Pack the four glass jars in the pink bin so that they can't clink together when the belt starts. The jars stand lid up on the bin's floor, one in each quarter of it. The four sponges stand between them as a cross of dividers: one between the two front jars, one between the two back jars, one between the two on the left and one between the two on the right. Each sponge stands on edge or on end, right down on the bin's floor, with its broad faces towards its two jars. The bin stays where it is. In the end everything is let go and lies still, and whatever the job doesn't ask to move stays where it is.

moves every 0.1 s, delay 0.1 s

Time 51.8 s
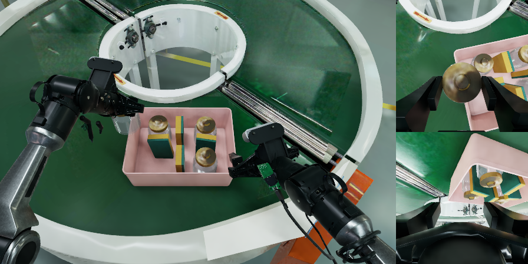C554 R537645341474566570407501464069 L459634367513580558402500521057

R520492496504500502500 L549501455499514500500
R510498501502500502500 L535504468499510500500
R503502504 L525506478499507500500
R499504506 L514507491500504500500
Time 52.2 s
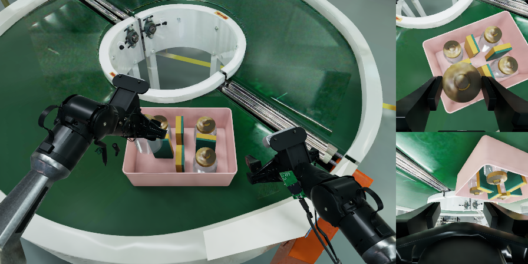C554 R544641338472563573407503462069 L475632350522581555407500536057

R498504507500501503500 L507507498
R498504507500502503500 L503507503
R498503507500502503500 L502507504
R499502507500501503500 L502507504
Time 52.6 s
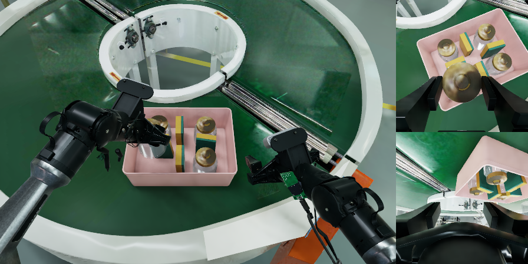C554 R544641338472562573407503462069 L476632349523580555407500538057

R499503506 L502507504
R499504504 L502506504
R499503502 L502506503
L501506502
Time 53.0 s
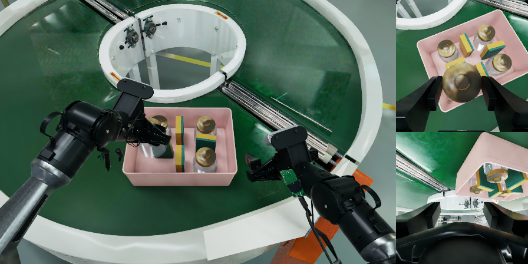C554 R544642340471562573407500463069 L476632350523580556407500538057

L501504501
L501502501
L500501500
hold
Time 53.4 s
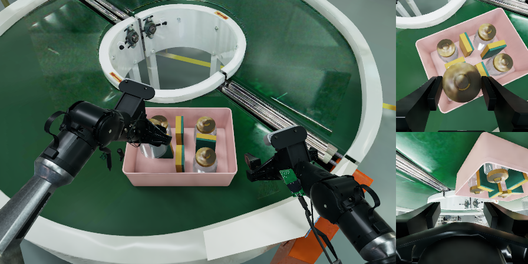C554 R544642340471562573407500463069 L476634350523581555407500538057

hold
hold
L501512501
L501524501499499499500
L501545502
